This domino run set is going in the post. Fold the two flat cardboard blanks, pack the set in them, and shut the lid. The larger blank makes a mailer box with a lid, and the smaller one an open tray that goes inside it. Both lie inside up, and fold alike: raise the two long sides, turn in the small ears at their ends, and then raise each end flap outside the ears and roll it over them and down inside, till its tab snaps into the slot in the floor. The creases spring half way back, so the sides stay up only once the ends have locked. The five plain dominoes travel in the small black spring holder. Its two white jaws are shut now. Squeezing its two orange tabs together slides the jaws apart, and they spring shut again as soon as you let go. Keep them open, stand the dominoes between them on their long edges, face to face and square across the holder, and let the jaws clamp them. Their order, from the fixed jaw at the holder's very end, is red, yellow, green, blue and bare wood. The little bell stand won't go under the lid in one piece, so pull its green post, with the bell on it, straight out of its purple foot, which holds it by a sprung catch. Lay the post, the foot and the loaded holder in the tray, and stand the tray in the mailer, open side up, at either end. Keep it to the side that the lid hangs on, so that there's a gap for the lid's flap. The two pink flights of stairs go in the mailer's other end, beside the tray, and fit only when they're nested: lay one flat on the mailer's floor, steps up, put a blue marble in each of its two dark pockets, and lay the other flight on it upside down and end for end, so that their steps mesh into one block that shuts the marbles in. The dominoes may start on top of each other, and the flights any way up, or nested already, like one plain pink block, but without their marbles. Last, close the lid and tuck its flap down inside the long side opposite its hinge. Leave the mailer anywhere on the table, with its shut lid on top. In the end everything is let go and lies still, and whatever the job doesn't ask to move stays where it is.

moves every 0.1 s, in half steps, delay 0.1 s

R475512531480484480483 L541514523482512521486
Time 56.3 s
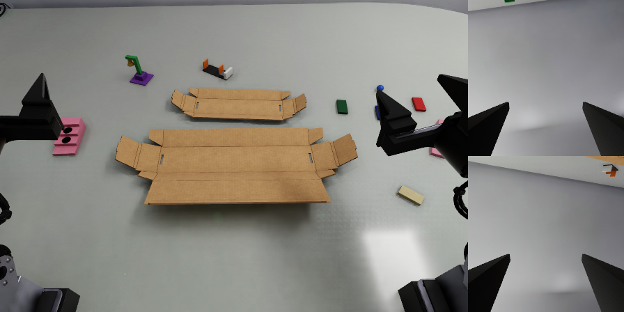C552 R559569340479506598403510478088 L424562335492493599401486491088

R447528562458468458483 L581532548463526543486
R437544583444460450473 L607550559453538549479
R429554596438452447481 L600558559456534550485
R422564605435444451473 L598564556460536549480
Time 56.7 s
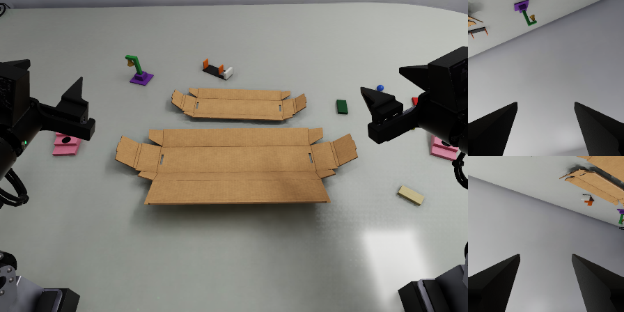C552 R551573348466532589412524458059 L438567343508514599409460513065

R418572610433438455481 L594566554463540550486
R420580609435438466473 L591568553467542548481
R421580606437438476481 L591568553469542544487
R424580604442442487482 L590572551472544542488
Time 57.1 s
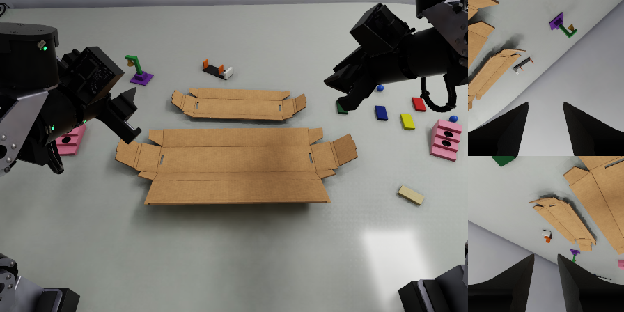C552 R540584361455566560437523426028 L454578353522539589432440543042

R428578599447446496490 L587574551473546543494
R434578593453452502500 L584580548474544541500
R436578589455458508500 L584582548476546537500
R437584586458462513500 L581586545478546536500
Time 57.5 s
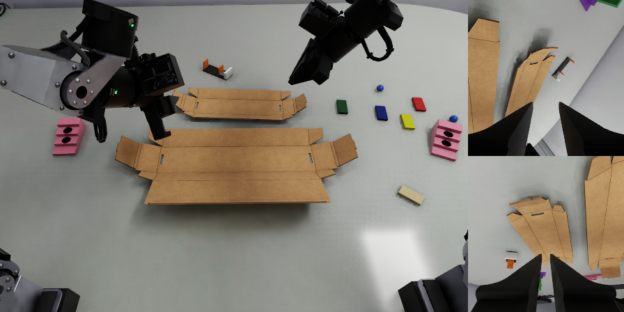C552 R526601377444582509472491404010 L472593364533564570475435572031

R434590586459462517500 L579588544480544535500
R451564560473474513500 L550554525487526520500
R466542539485482510500 L519520511493508504500
R481526522493490507500
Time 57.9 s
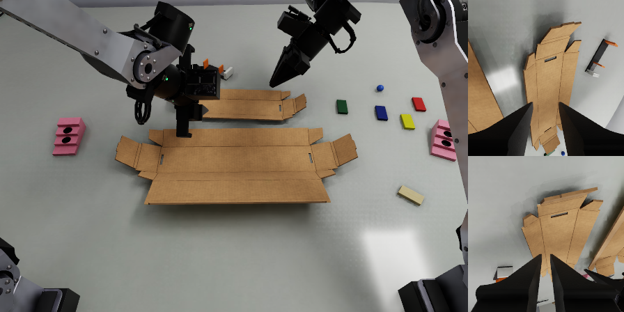C552 R519612387440578484489471405010 L484606372534577554505441581031

R489508509
R493494500 L500504496
R494492499 L500502496
R495496496 L500502496
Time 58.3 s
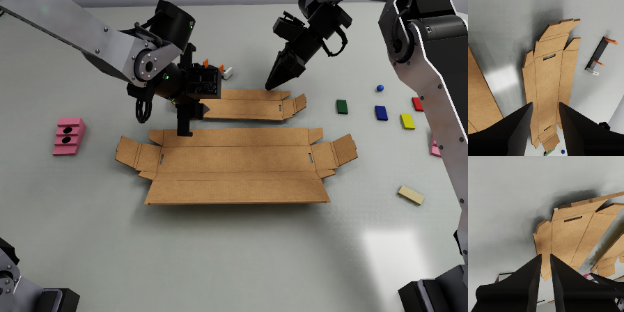C552 R517615389438576480491469405010 L485606372535577554505441581031

R495500496
hold
hold
hold
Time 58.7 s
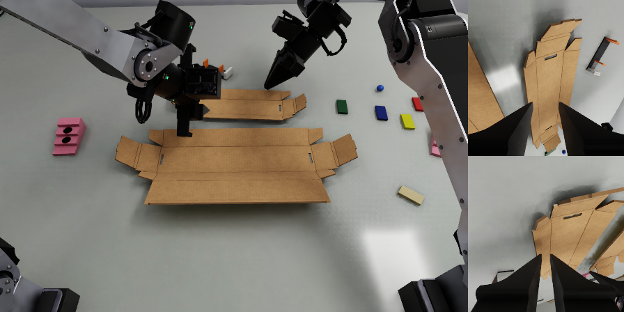C552 R517614389438576480492469405010 L485606371535577553505442581031

hold
R500514500
R501526502
R503536501
R503540501
R504530500 L502510506
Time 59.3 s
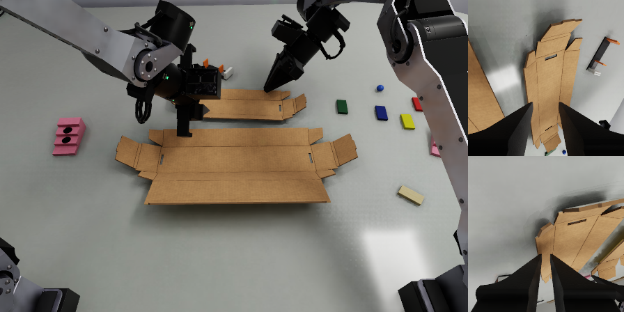C552 R517617389438576481493470405010 L485606371535577553506442581031

R503516501 L503516512
R501506502 L501518513
R504506502 L500510512
R504506502 L500506512
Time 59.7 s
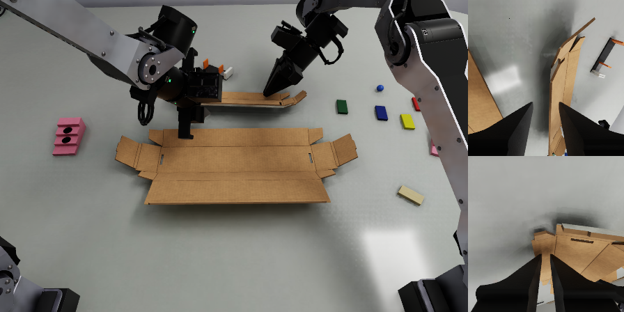C552 R517619389438576480493469405010 L485609372535578552506443582031

R503506501 L503508512
R501504502 L501510513
R503504501 L501510513
R502504499 L501508513
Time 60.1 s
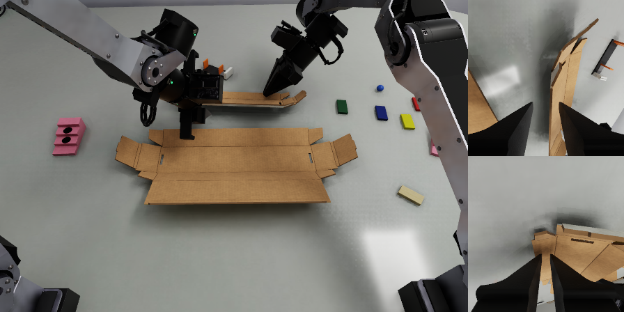C552 R516619389438576480493469405010 L485610373535578552506442582031

R502504499 L501504509503498501484
R502504499 L500500507503498501485
R502504499 L500498504502500499477
R502504499 L500498504502498499484
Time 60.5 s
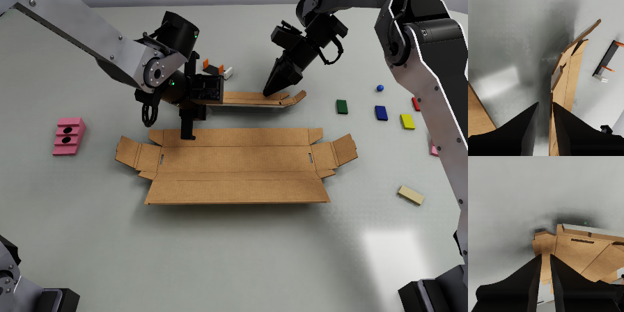C552 R516619389438576480493469405010 L485612375535578552506442581010

R501504497
hold
hold
hold
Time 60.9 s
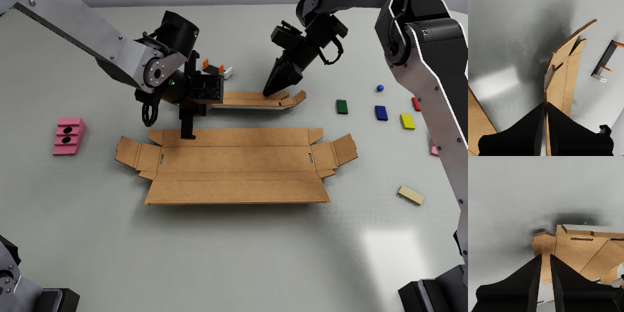C552 R516619389438576480493470405009 L485611375535577553506442581003

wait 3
L500490507487500501498
L501482513472500501498
L502474522467500500498
L502472525468500502498
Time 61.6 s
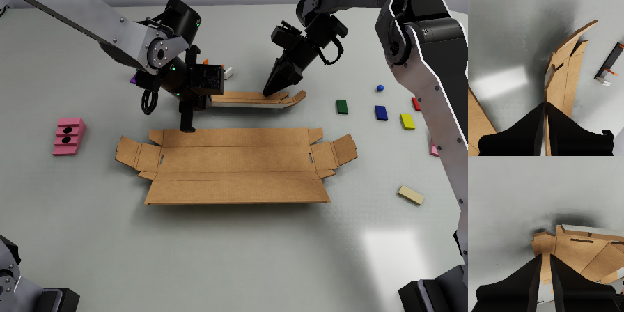C552 R516619389438576481493470405009 L485610376534584543506452588003

L502472529468500502498
L505472533468500502498
R501480502506498494511 L503492519469500501498
R501458502510498489511 L503510505471500500498
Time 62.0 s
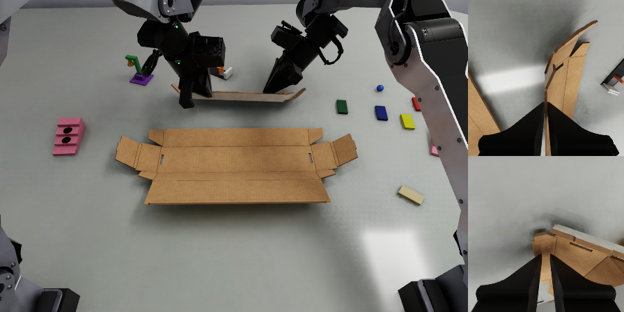C552 R517619389438576481493470405012 L486607379532592520507476597003

R499438503512498490506 L499524491468498502498
R492420505514498496500 L496530483463500502498
R488432503514498500517 L495534482463500502498
R488454496515500505517 L495534482463500502498
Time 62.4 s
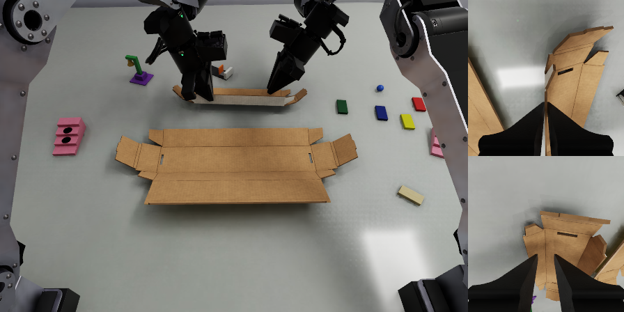C552 R519615388446583483492475404023 L486610378532595501507497600003

R490472488512500504526 L497526488478500502498
R491480482509500503519 L498520494491500501498
R487476484510500505527 L498514494
R489472486510500505518 L500516496
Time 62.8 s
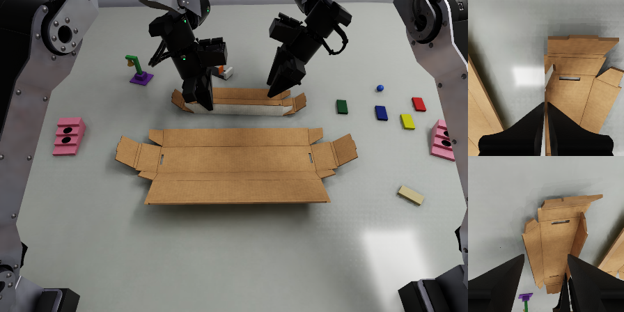C552 R518614385447584487492480402057 L486615376531595489507509599003

R490470488510500505526 L498514494
R490472488510500505518 L498512494
R490488495510500505509 L498512494
R489500502509500506500 L497512495
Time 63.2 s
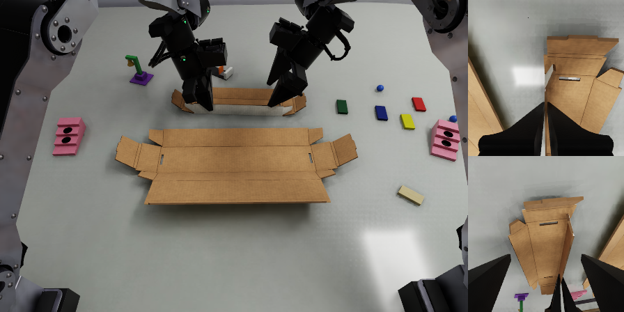C552 R518614382448585490492483402086 L486615376531595489507509599003

R490508507508500505500 L498512494
R490510507506500506500 L498512494
R488506508506500506500 L497512495
R489500509504500507500 L498512494
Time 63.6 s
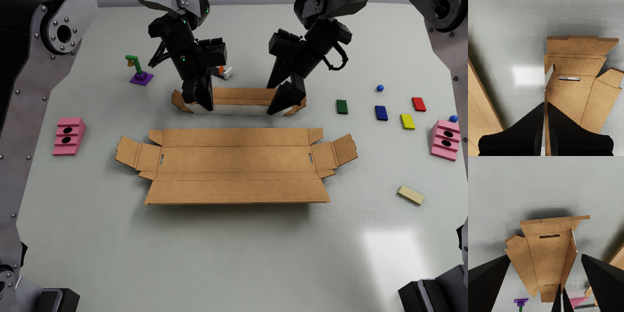C552 R518619381448585493492486401087 L486615376531594489507509599003

R489488509504500507500 L498512494
R490486507503500505500 L497512495
R490482499505500504486 L497512495
R490478492508500505486 L498512494
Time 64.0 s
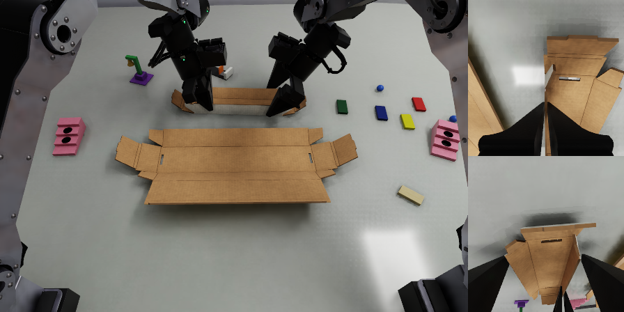C552 R518620382447585494491488401084 L486615376531594489507509599003

R490478488512498504476 L498512494
R488478489518498505482 L498512497
R486484490512498504489 L498512497
R486488497506498506500 L500512496
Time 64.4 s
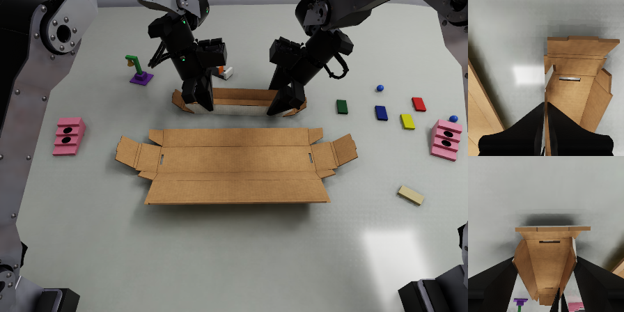C552 R518620381448585501491496400060 L486615376532594489508509599003

R486492500502498506500 L500510496
R487496499 L498510497
R487494499500498504487 L498510497
R488490500500498504487 L498510497
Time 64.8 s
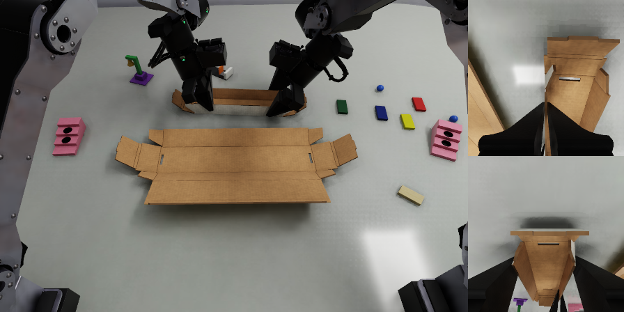C552 R518621380447585502491497400056 L486615376532594489508509599003

R489490502502498503491 L498512494
R489490502502498503493 L500510496
R488490503502498503493 L498510497
R488490503502498503493 L498510497
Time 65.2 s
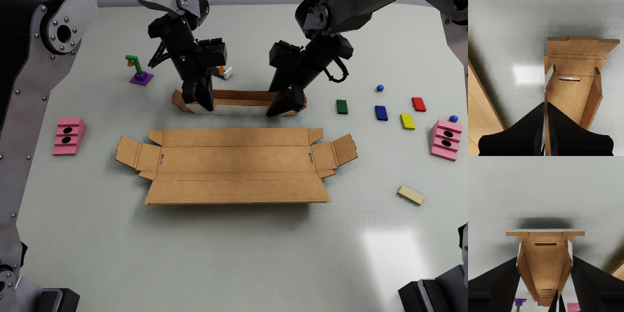C552 R518621380447585501491496400053 L486615376532594489508509599003

R489490502 L497510495
R491490504 L498510497
R492492503 L498510497497500502525
R491492501 L498510494497500502525
R497494502 L498504497498500501517
R499494503 L498502504
R499494503
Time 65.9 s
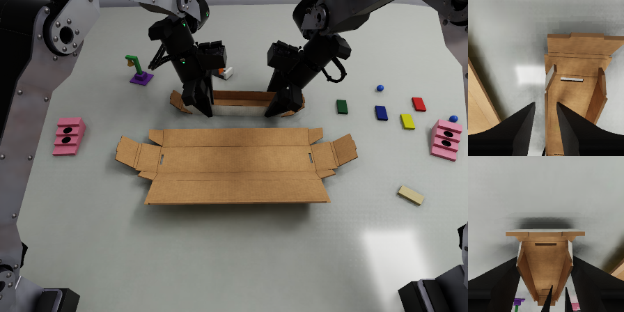C552 R517621380447585501492496400053 L486616375532594487507511599025

R499494503
R499494503
R501494502 L495472508514500500500
R501496502 L494442513525500498500
L495444508519500497500
R506500501 L482454516512500492522
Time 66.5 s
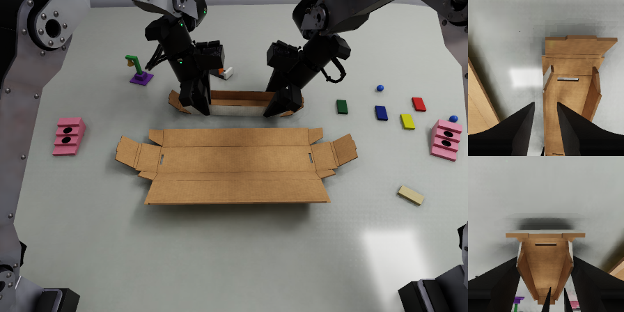C552 R516621379446584500493496400053 L484614376531595494507504600026

R506502501 L466472522507500488522
R504500502 L456482521502498489511
L472482516502498492500
L484480513503500493523
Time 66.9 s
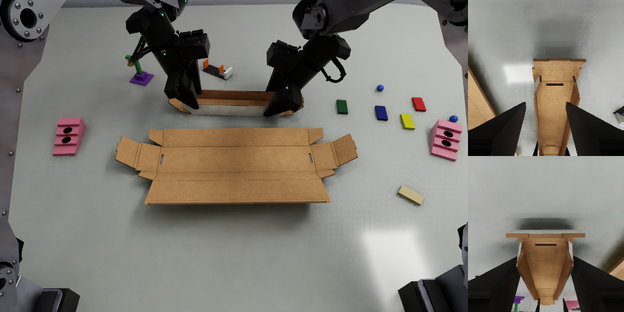C552 R516621380446584501493496400053 L478611379535593498506500600048

L488480510503502493523
L485480510503502493511
L481480515503500493500
L483482514503500493500
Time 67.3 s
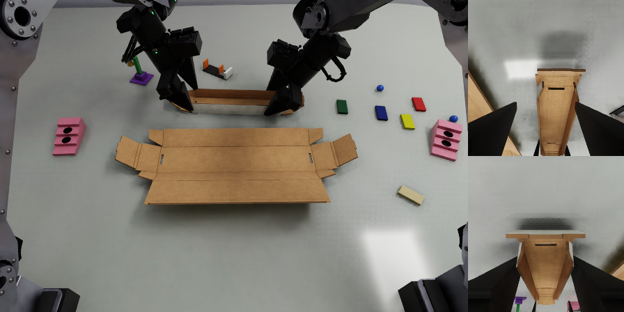C552 R517621380447584502492497400053 L476611380539592497507501600070

L484482513504500495500
L488482510504500495500
L489482509503500493500
L494482506
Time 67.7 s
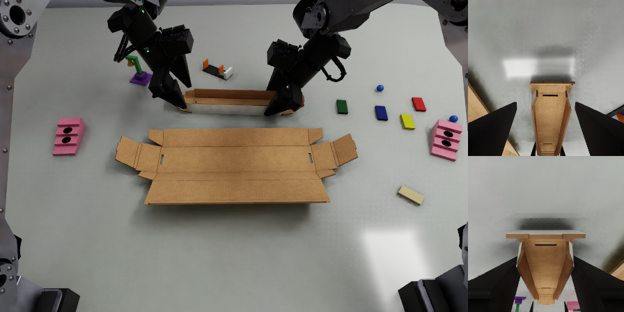C552 R517621380446584501492497400053 L472611382541591497506500600070

L499482506
L502482503
L502482503
L504482502
L504482502
